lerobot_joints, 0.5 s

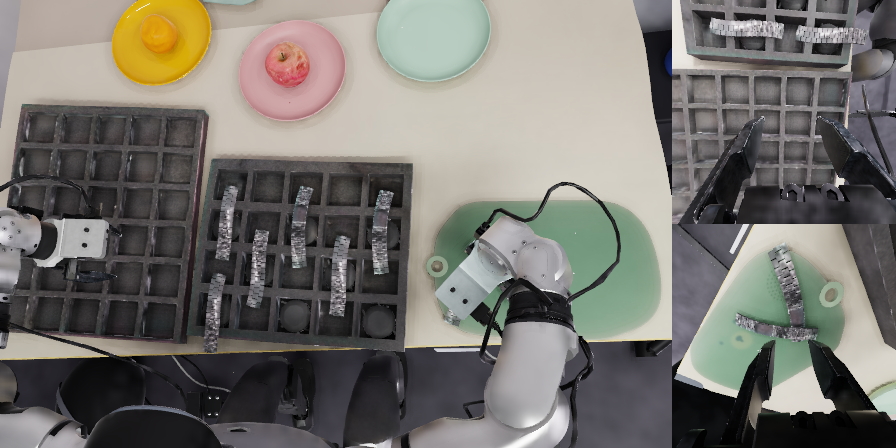R joints -94 -82 104 28 2 -49 60, 262 -293 75, -1 2 -100, 70 72 0, 37. L joints -79 85 -68 21 -26 0 -88, 276 254 126, -1 -34 -94, -100 0 1, 58. Camera 147 -203 867, 22 16 -96, 2 -99 -16
{"right_j1.pos": -94.3, "right_j2.pos": -82.2, "right_j3.pos": 103.6, "right_j4.pos": 28.3, "right_j5.pos": 1.8, "right_j6.pos": -49.2, "right_j7.pos": 59.9, "right_grip.pos": 45, "left_j1.pos": -79.4, "left_j2.pos": 84.7, "left_j3.pos": -68.2, "left_j4.pos": 20.7, "left_j5.pos": -25.9, "left_j6.pos": 0.4, "left_j7.pos": -88.4, "left_grip.pos": 71}

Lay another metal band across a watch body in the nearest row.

{"right_j1.pos": -90.6, "right_j2.pos": -75.8, "right_j3.pos": 93.5, "right_j4.pos": 44.0, "right_j5.pos": -37.6, "right_j6.pos": -77.8, "right_j7.pos": 26.7, "right_grip.pos": 45, "left_j1.pos": -79.4, "left_j2.pos": 84.7, "left_j3.pos": -68.2, "left_j4.pos": 20.7, "left_j5.pos": -25.9, "left_j6.pos": 0.4, "left_j7.pos": -88.4, "left_grip.pos": 71}
